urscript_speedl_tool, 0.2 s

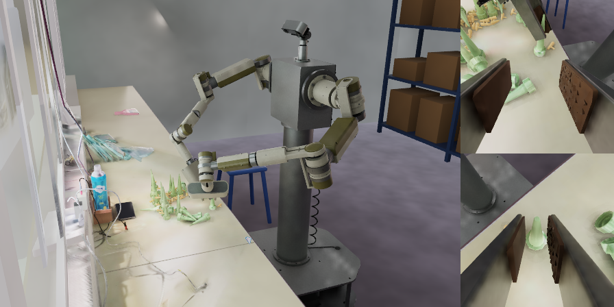R -80 821 1717, 54 80 -26, -41 -1 -91, 20. L -86 761 1573, -2 61 79, 100 -3 5, 42. Camera 888, 0 34 94, 100 0 0

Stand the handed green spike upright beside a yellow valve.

speedl(in_tool([0.005, 0.000, -0.027, 0.01, 0.00, 0.01]), a=5) # right
rq_move(180) # right
speedl(in_tool([-0.004, 0.003, 0.022, -0.08, -0.25, -0.62]), a=5) # left
rq_move(126) # left
